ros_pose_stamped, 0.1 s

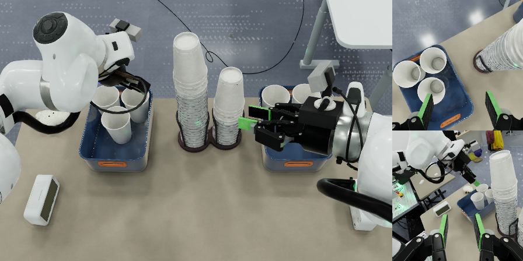R 428 -101 452, 44 86 -27, 79 -51 -33, 44. L 648 174 292, 38 -24 -89, -46 -89 5, 81. Camera 0 -4 1058, 55 1 -83, 0 -100 -2
right_pose: {position: {x: 0.4277, y: -0.1005, z: 0.4521}, orientation: {x: -0.741, y: -0.289, z: -0.455, w: 0.400}}
right_gripper: {position: 0.0442}
left_pose: {position: {x: 0.6476, y: 0.1741, z: 0.2922}, orientation: {x: 0.947, y: -0.225, z: 0.218, w: 0.076}}
left_gripper: {position: 0.0814}

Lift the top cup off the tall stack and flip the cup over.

right_pose: {position: {x: 0.4278, y: -0.1004, z: 0.4522}, orientation: {x: -0.741, y: -0.289, z: -0.455, w: 0.400}}
left_pose: {position: {x: 0.6352, y: 0.1416, z: 0.3400}, orientation: {x: 0.913, y: -0.261, z: 0.294, w: 0.114}}
left_gripper: {position: 0.0890}
